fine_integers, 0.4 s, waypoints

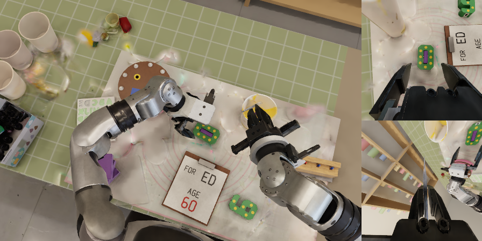R 301 -63 278, 76 34 -56, -64 56 -53, 8. L 301 35 46, -11 -56 -82, -98 18 1, 61. Camera 78 9 924, 24 8 -97, 31 -95 0
30072,-6298,27757,-11421,18385,-1578,809,30105,3539,4593,16844,-20110,5127,6106

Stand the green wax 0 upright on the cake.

30071,-6295,27761,-11420,18378,-1585,0,30125,3078,4142,16684,-20178,5260,6216
